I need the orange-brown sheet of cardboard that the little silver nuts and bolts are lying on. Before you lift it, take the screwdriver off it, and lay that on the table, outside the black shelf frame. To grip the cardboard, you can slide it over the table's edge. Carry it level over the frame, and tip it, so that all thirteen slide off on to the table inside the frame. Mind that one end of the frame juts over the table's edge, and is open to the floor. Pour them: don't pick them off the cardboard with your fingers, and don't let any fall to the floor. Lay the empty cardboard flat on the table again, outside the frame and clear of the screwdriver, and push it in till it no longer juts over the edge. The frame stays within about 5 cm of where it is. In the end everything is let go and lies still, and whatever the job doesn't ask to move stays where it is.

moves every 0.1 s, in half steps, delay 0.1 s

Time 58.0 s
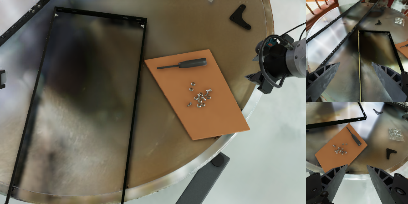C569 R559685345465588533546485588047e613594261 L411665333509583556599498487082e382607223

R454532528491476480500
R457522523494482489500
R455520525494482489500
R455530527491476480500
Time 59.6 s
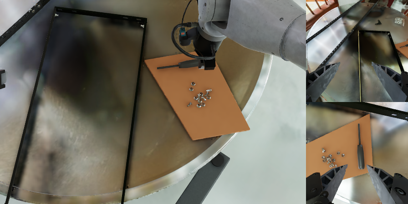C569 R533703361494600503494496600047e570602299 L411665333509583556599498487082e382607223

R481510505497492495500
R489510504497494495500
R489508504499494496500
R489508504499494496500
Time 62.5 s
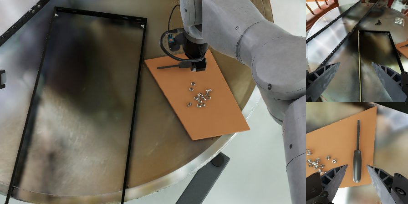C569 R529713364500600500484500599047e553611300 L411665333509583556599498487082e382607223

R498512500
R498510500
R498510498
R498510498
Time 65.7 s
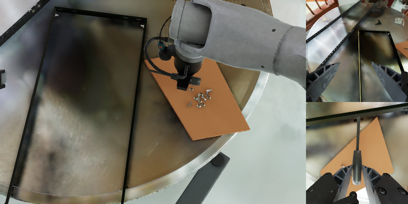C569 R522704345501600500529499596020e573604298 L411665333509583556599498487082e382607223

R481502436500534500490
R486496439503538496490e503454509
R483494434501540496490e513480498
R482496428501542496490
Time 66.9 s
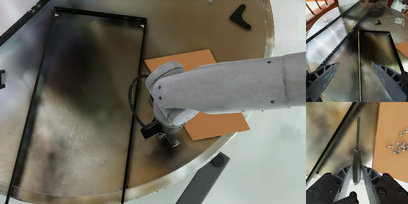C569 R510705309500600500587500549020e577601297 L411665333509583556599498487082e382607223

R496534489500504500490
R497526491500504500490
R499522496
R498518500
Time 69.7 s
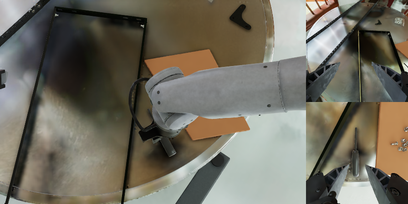C569 R509707310500600501590500544040e576603297 L411665333509583556599498487082e382607223

R517498574510508504500
R518498572510510502500
R517498574510510502500
R517498578510508504500
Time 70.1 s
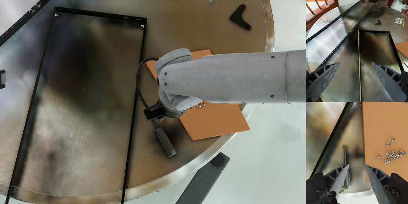C569 R512707324498600508592499539040e577602296 L411665333509583556599498487082e382607223

R511498555508506503500
R511498553508508501500
R513500563510508502500
R517500576510508504500
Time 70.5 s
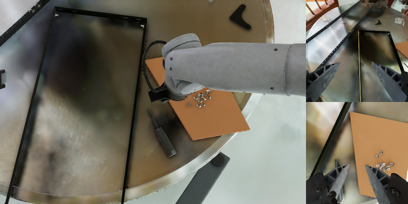C569 R515707336496599514594499534040e577602296 L411665333509583556599498487082e382607223

R511500551506506503500
R511500551506506501500
R510502561508508503500
R515502574510510504500
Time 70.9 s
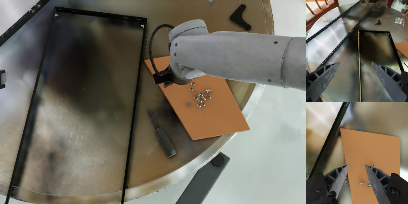C569 R517707348495598519595499530040e575602297 L411665333509583556599498487082e382607223

R511502551508506501500
R510500548508506501500
R510500561508506503500
R515500574510508502500
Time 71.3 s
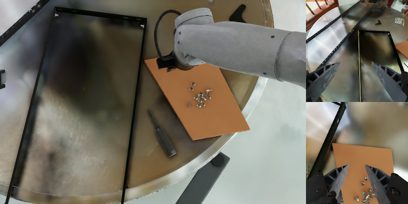C569 R520707360494597525597499525040e573604298 L411665333509583556599498487082e382607223

R511500551506506501500
R505504541506506503500
R507504542506506503500
R509504540506504501500
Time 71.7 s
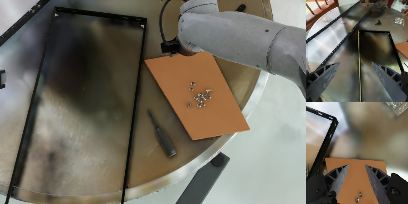C569 R522707371494595530598500521040e569606299 L411665333509583556599498487082e382607223

R506504534504504501500
R504504525
R502510514
R499512508502500500500
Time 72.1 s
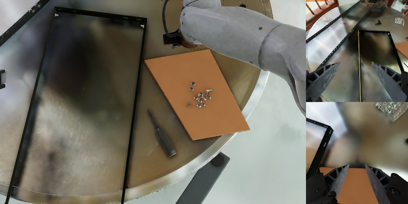C569 R524708377494594532598500518040e565607299 L411665333509583556599498487082e382607223

R499514504
R501514504
R501512504
R502512502
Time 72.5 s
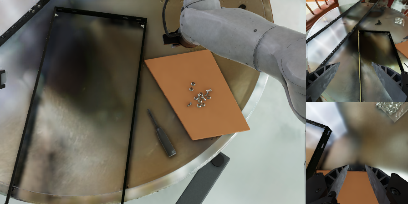C569 R524710379494594533598500518040e563609299 L411665333509583556599498487082e382607223

R500512502
R502508500
R500504498
hold
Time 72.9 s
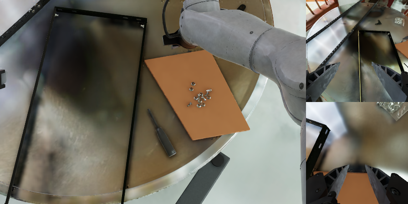C569 R524712379494594533598500518040e561610299 L411665333509583556599498487082e382607223

hold
hold
R504514501502504500527
R506528503502506500527
R506524491500504500517
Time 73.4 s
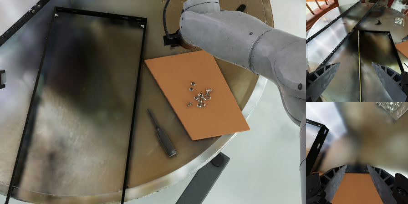C569 R525714379494594534599500517057e561611299 L411665333509583556599498487082e382607223

R503512480
R505504470
R510500467
R509500459
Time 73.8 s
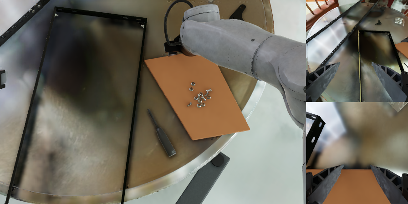C569 R525716375495594534599499516066e564612298 L411665333509583556599498487082e382607223

R511500451
R511500449
R513500449
R513500449
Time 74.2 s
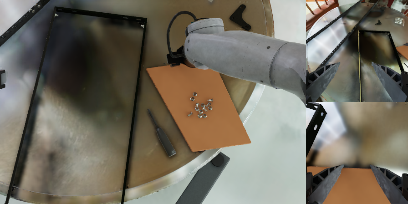C569 R527716366495594534599500516066e572610296 L411665333509583556599498487082e382607223

R513500448
R513500451
R512500455
R508482475
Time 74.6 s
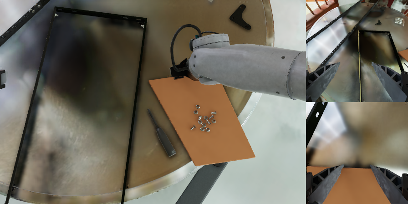C569 R529716357495594534599500516066e580608294 L411665333509583556599498487082e382607223

R506464491
R506460491503506509500
R507464481505510517500
R517470460504514523500
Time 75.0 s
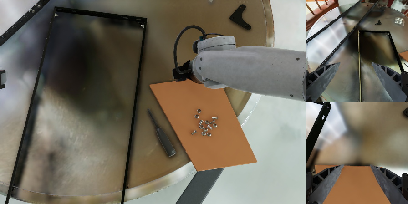C569 R530711353492593535599503514066e586605291 L411665333509583556599498487082e382607223

R522466453507518528500
R526466446507520530500
R529468440505522531500
R529472442507522532500
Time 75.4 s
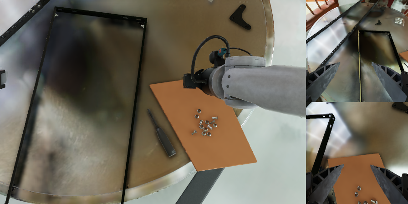C569 R532704344478589541597523503066e599603280 L411665333509583556599498487082e382607223

R529478442507522532500
R529488438505520529500
R532496437505520529500
R530504436505520529500
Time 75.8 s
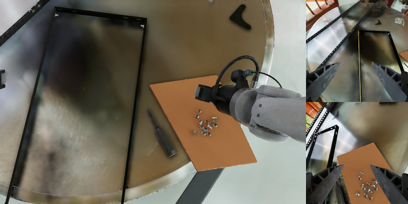C569 R536700333465579550589545492066e610601266 L411665333509583556599498487082e382607223

R530508436505520529500
R530512436505520529500
R530514436503522529500
R528514434503520529500
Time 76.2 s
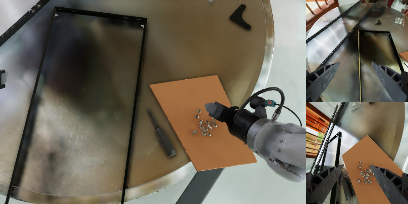C569 R541700322456567560575564484066e614600257 L411665333509583556599498487082e382607223

R526512433503520529500
R530516436503520527500
R530516436505520527500
R528518436503520529500
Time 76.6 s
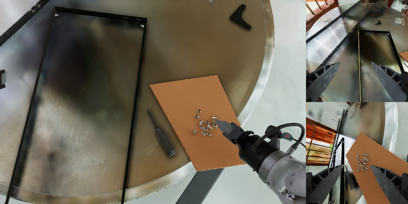C569 R545701310451553569556580478066e615601252 L411665333509583556599498487082e382607223

R524518433503518529500
R521516437503516527500
R519518440502516525500
R512514457501510516500
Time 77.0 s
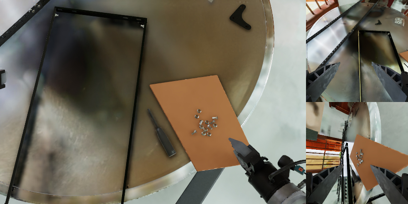C569 R550702299451539578534591476066e614607252 L411665333509583556599498487082e382607223

R506512465502508513500
R509506473504510513500
R507508471502508513500
R506508477500506510500
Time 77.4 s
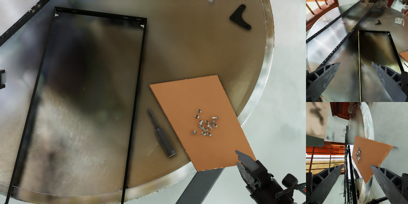C569 R552703293453532582523595476066e612613251 L411665333509583556599498487082e382607223

R505506483501504508500e500514480
R501504492e504506478
R506504491500504502500
R508504489499504504500
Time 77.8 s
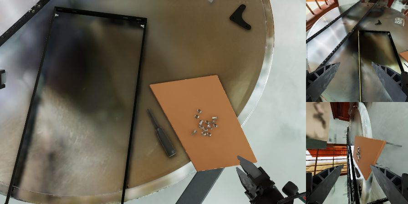C569 R552704290453529584517596477066e612616248 L411665333509583556599498487082e382607223

R506502489501504506500
R506502491501504506500
R504504490501504504500
R503502494e502504478
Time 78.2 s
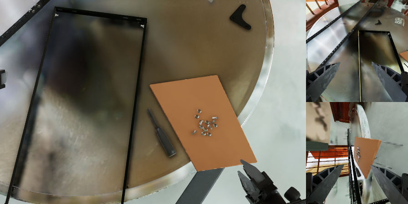C569 R553704288454526585513596477066e612617247 L411665333509583556599498487082e382607223

Re503500480
R507502497
R504502499
hold
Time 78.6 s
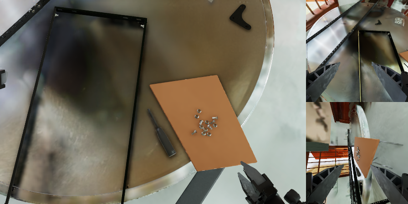C569 R553704287455526585512597477066e612618245 L411665333509583556599498487082e382607223

hold
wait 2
R500512500506500503470
R500524500511500506471
R494542497520500512481
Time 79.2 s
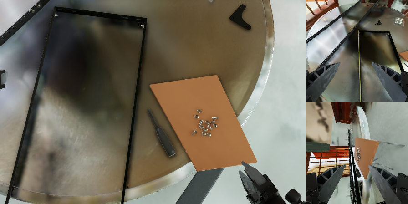C569 R554705288455523586511597480048e610621244 L411665333509583556599498487082e382607223

R492552497528500515500
R486552498522498514500e437590456
R482544501516498511500e441572453
R487528514509502506500
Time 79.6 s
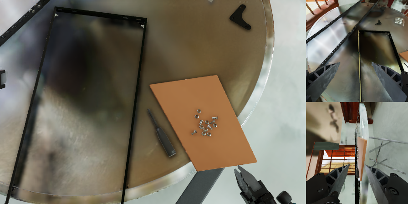C569 R554713289453504588501600497038e601635241 L411665333509583556599498487082e382607223

R478514522
R478502531
R483498525e496506487
R484498522e497504481
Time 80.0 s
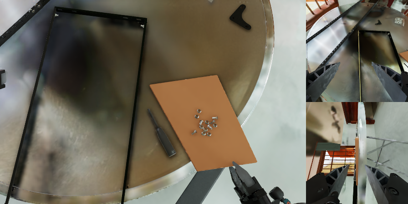C569 R551716293453501588500600499038e596640239 L411665333509583556599498487082e382607223

R493500515
R490500510
R488498510
R488496512
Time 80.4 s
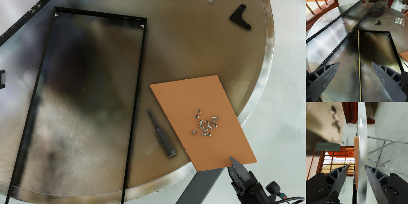C569 R549717296453501588500600499038e596641237 L411665333509583556599498487082e382607223

R490496512e496504487
R490496512e497504485
R495500505
R494500501
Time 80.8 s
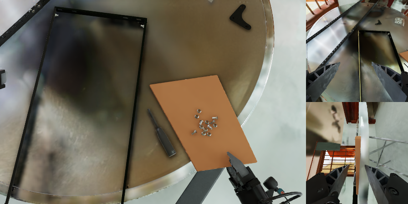C569 R548716298453501588500600499038e596641236 L411665333509583556599498487082e382607223

R494500499
R496498499
R496498499
R496498499
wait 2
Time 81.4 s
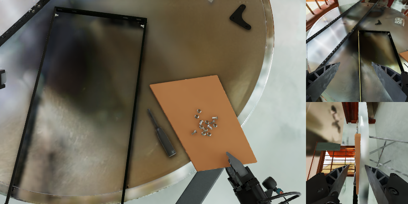C569 R548716298453501588500600499038e596641235 L411665333509583556599498487082e382607223

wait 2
R500500500502500500463
R500500500502500500463
R500502500500500500477
R500500500500500500495
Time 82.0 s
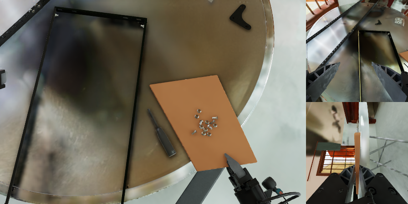C569 R547716298453500588500600500006e596641235 L411665333509583556599498487082e382607223

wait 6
R500486500
R500472500
R497446504
R493430505
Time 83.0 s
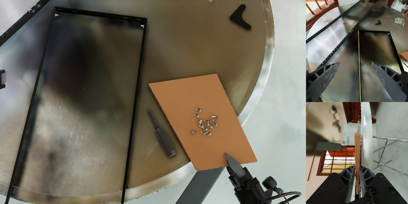C569 R547712298453500588500600500006e598639236 L411665333509583556599498487082e382607223

R474424512500494500496
R454428516500492500496
R443440524502490500496e519474507
R437456525502488502496e507490507
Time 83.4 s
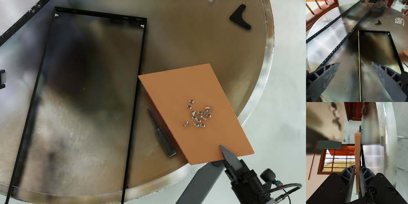C569 R540699300449501586500600499006e606630238 L411665333509583556599498487082e382607223

R441466526502490500496
R434472527502488500496
R432478529502486502496
R428480528502486502496
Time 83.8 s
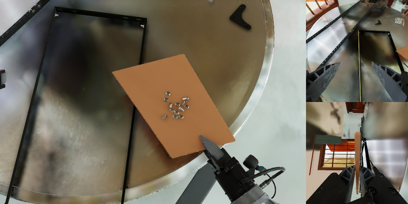C569 R527694305442502581501600499006e606630240 L411665333509583556599498487082e382607223

R426486528502486500496
R426488530502486502496
R436492527502486502496
R445494523497490495496
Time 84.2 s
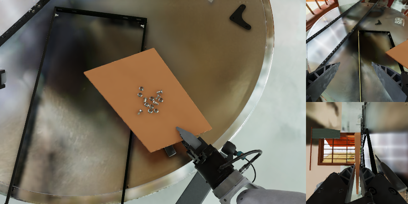C569 R513693310434502575501600499006e603633244 L411665333509583556599498487082e382607223

R454494520493496493496
R463486514495498495496
R470490511493498495496
R474492510493498495496
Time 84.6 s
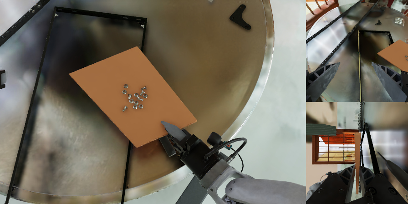C569 R505693313432509573506600493006e601633248 L411665333509583556599498487082e382607223

R478490510495500495496
R484492507497500495496
R487494504
R489494504498500498496
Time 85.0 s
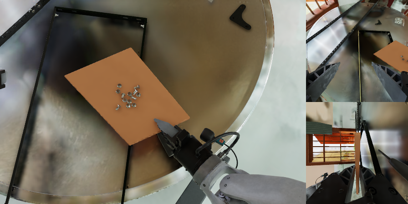C569 R501692314432515572510599489006e601633249 L411665333509583556599498487082e382607223

R489496504496500497496
R487492506496500497496
R489494506
R491494505498500498496
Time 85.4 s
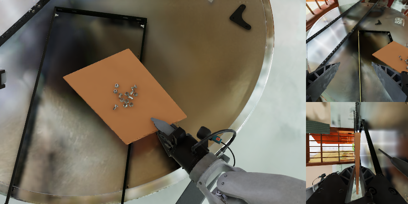C569 R499692315432518571512598487006e601633250 L411665333509583556599498487082e382607223

R493496503
R496494501
R500496502
hold
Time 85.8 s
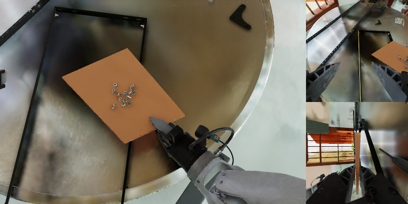C569 R499692315433519571513598486006e601633251 L411665333509583556599498487082e382607223

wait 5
R498500502496500497496
R495500505493500493496
R493496507491500492496
R493496507489500492496
R495496507490500490496
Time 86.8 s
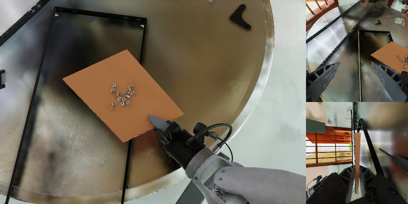C569 R497692316434526570518597481006e601632252 L411665333509583556599498487082e382607223

R494496509492500490496
R492490509491500492496
R492486509491500492496
R492478509491500492496
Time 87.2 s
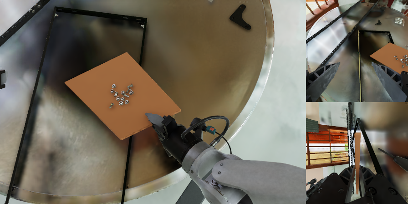C569 R496691317435535568524594475006e602630254 L411665333509583556599498487082e382607223

R494474511491500492496
R492472511493500493496
R492472511493500493496
R492474509493500493496
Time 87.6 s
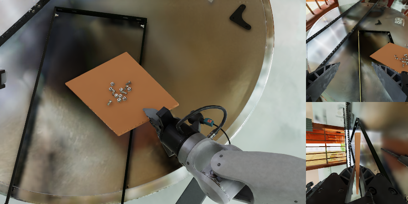C569 R495687319438543566529590469006e603627256 L411665333509583556599498487082e382607223

R494474511493502493496
R497484508
R497490504
hold
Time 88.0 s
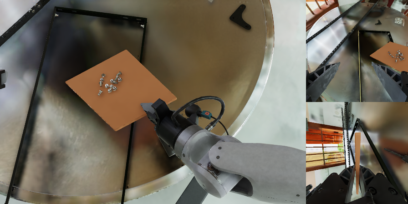C569 R494683320440547564532588466006e603626258 L411665333509583556599498487082e382607223

hold
hold
hold
hold
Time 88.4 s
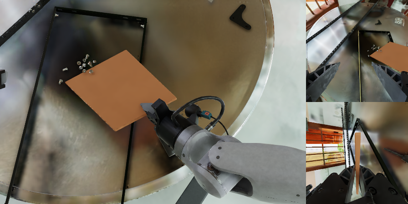C569 R494683320440547564532588466006e603626258 L411665333509583556599498487082e382607223

hold
hold
hold
hold
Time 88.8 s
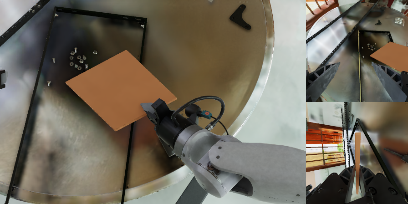C569 R494683320440547564532588465006e603626258 L411665333509583556599498487082e382607223

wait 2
R507506497507500507496
R511512496512498512496
R527534486516500515496
R533540484523500520496
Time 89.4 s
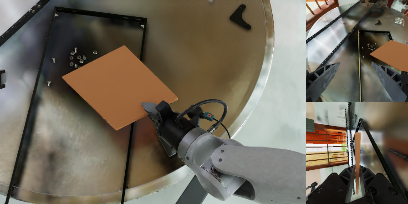C569 R495682321436538567526593472006e603627256 L411665333509583556599498487082e382607223

R543550477521508518496
R545546475519514518496
R546534472514524511496
R549526474509534506496
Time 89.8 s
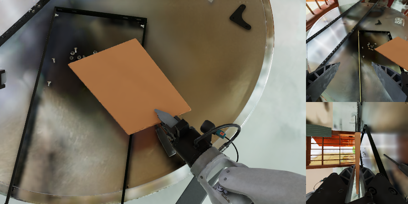C569 R503688318438516577511599488006e602632249 L411665333509583556599498487082e382607223

R544516471507536505496
R544516471507538505496
R546516472507536505496
R546516472507536507496
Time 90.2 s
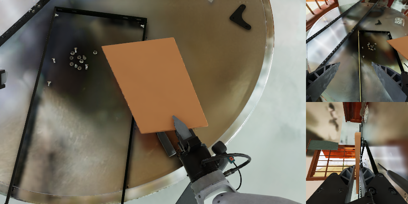C569 R514690315460508592505600494006e599638241 L411665333509583556599498487082e382607223

R554522471507532505496
R559526468505528505496
R552526473502520502496
R550526472500510500496
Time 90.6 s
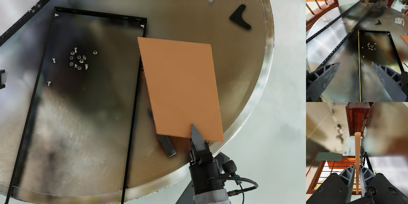C569 R525692310481501598500600499006e595642231 L411665333509583556599498487082e382607223

R558528472500506500496
R566534469500506500496e508488465
R545524475e503494470
R545528475
